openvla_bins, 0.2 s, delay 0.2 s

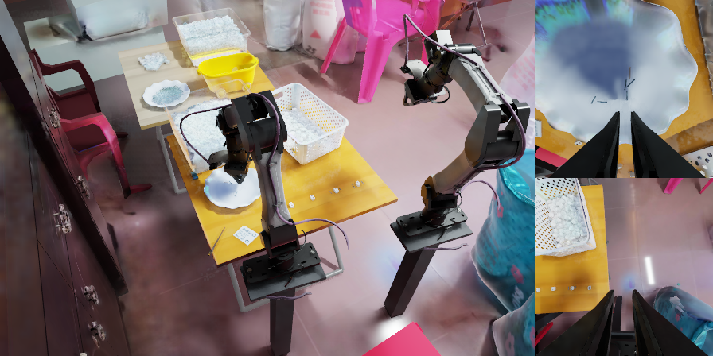R 423 -227 1230, -17 28 95, 94 -24 24, 23. L -87 2 1321, 3 70 72, 16 -71 68, 14. Camera 991, -1 -69 -72

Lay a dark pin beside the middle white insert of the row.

128 128 128 128 128 128 66 127 129 129 128 128 128 36
